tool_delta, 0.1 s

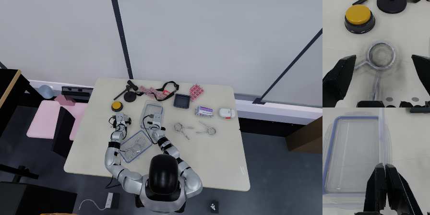R -14 1104 518, 14 67 73, 98 0 -19, 2. L -252 1107 539, -7 58 81, 100 -1 9, 80. Camera 1175, 0 87 49, 100 -1 0

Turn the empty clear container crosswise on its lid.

R501508504507499492498 L500500500500500500501
